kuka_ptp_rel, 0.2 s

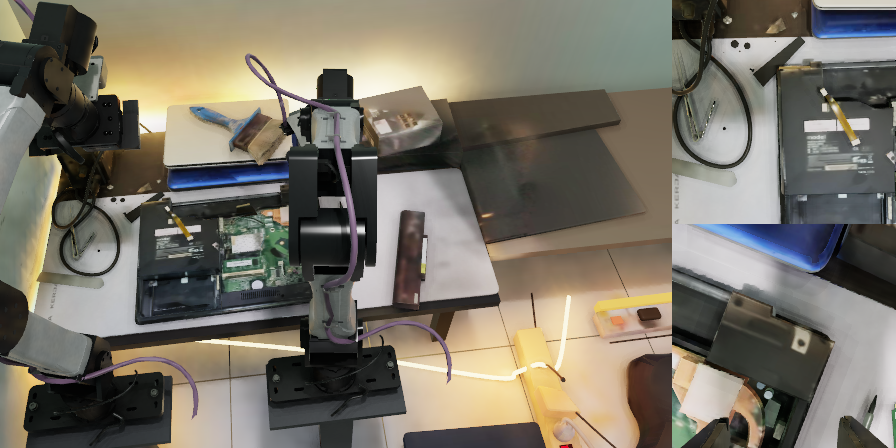R joints -7 85 56 -39 -14 -27, 331 -180 111, 38 20 -90, 39 -92 -3, 37. L joints -16 76 91 -80 -7 -14, 273 121 297, 45 0 -89, -1 -100 -1, 90. Camera -380 -131 952, 58 -8 -81, -12 -99 0

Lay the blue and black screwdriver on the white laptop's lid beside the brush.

R: PTP_REL {A1 -3.86, A2 -4.58, A3 -4.44, A4 -0.56, A5 0.20, A6 0.02}
R: GRIP(37.1)
